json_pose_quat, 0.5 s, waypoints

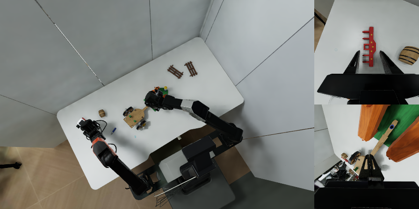R 425 61 74, 35 40 -85, -67 -53 -52, 0. L 484 464 39, 58 26 -77, 42 -91 1, 52. Camera 119 148 1462, 20 -10 -98, -46 -89 0
{"right": {"position": [0.425, 0.061, 0.074], "rotation": [0.263, -0.872, 0.405, -0.078], "gripper": 0.000}, "left": {"position": [0.484, 0.464, 0.039], "rotation": [0.069, -0.918, -0.202, -0.333], "gripper": 0.052}}

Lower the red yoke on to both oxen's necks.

{"right": {"rotation": [0.263, -0.872, 0.405, -0.077]}, "left": {"position": [0.500, 0.470, 0.014], "rotation": [0.071, -0.919, -0.197, -0.335], "gripper": 0.053}}
